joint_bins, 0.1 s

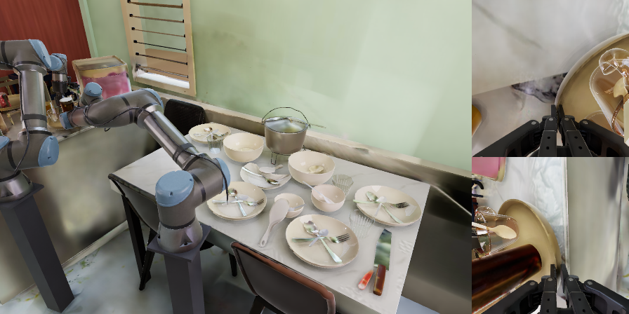R joints -25 -157 -42 -29 97 84, 518 493 92, 19 64 -74, -22 -71 -67, 10. L joints -54 -131 -67 -88 100 59, 603 705 100, -30 -4 -95, -39 -91 16, 5. Camera -670 -816 769, 82 28 -50, 33 -94 0

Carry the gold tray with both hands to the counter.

128 124 137 124 127 129 0 129 126 131 127 128 129 0
